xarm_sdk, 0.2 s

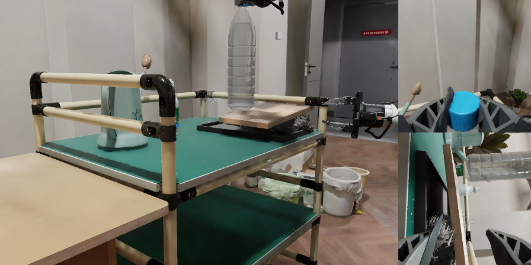R 445 -253 109, 92 39 3, 0 -7 100, 58. L 657 -77 442, 94 -30 -18, -31 -95 0, 24. Camera 5 829 262, 66 -72 -19, -74 -67 0
right.set_servo_cartesian([445.5, -253.1, 108.6, 88.5, -3.4, 113.3])
right.set_gripper_position(572)
left.set_servo_cartesian([656.7, -77.0, 441.8, 179.4, -79.8, -17.3])
left.set_gripper_position(236)

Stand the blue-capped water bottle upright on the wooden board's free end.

right.set_servo_cartesian([444.7, -255.1, 108.5, 88.4, -3.3, 113.2])
left.set_servo_cartesian([647.1, -95.0, 439.5, 179.9, -79.6, -18.5])
left.set_gripper_position(0)
